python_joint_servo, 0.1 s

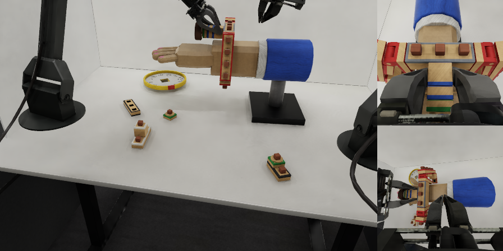R joints 22 2 9 1 42 23, 443 -98 302, 53 26 -81, 7 -96 -26, 0. L joints -14 22 -7 -49 66 89, 454 31 264, 5 -72 -69, -100 -7 -1, 31. Camera -451 -73 476, 84 17 -52, 20 -98 0
right.servo_j([0.390, 0.036, 0.165, 0.025, 0.737, 0.393])
right.gripper.move(0.000)
left.servo_j([-0.252, 0.390, -0.115, -0.864, 1.153, 1.559])
left.gripper.move(0.031)

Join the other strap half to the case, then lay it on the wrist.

left.servo_j([-0.244, 0.395, -0.103, -0.874, 1.141, 1.572])
left.gripper.move(0.000)
